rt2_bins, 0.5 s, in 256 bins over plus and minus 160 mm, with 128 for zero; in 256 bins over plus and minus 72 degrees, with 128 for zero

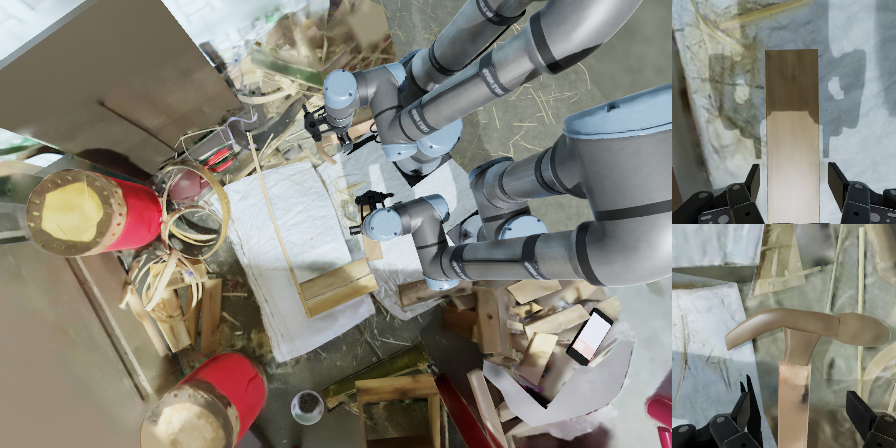R 164 -372 51, 0 0 -100, -23 -97 0, 88. L 263 -68 28, 0 0 -100, -89 45 0, 65. Camera 367 -110 1024, -2 -3 -100, -80 60 0

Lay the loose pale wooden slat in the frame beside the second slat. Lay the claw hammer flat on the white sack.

0 128 128 112 128 128 127 116 128 128 118 128 128 128 64
